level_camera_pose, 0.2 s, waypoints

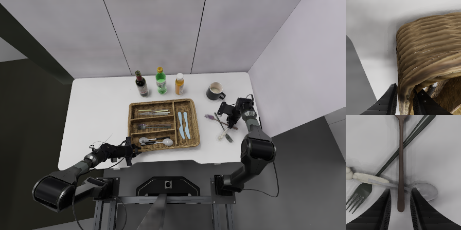R 329 929 311, 0 100 -2, 43 2 90, 20. L -182 944 142, 52 84 16, -9 -13 99, 17. Camera 1012, 1 94 35, 100 -1 0
R582732328500600498543502590020 L454736285552584516491487599017

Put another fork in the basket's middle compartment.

R583740327500600498544502590020 L455736285553583516491487599008
